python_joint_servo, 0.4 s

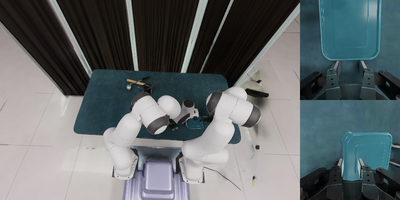R joints -6 10 -22 -152 42 139 64, 319 -372 29, -2 45 -89, -6 89 45, 28. L joints -57 27 1 -128 -11 161 -5, 310 -220 19, 0 -11 -99, -100 -6 0, 38. Camera -193 45 1229, 50 3 -86, 5 -100 -1
right.servo_j([-0.112, 0.181, -0.392, -2.656, 0.739, 2.420, 1.122])
right.gripper.move(0.028)
left.servo_j([-0.994, 0.477, 0.012, -2.237, -0.196, 2.801, -0.083])
left.gripper.move(0.038)

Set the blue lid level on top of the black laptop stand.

right.servo_j([-0.089, 0.053, -0.389, -2.710, 0.637, 2.381, 1.254])
left.servo_j([-1.026, 0.392, 0.036, -2.222, -0.172, 2.710, -0.121])
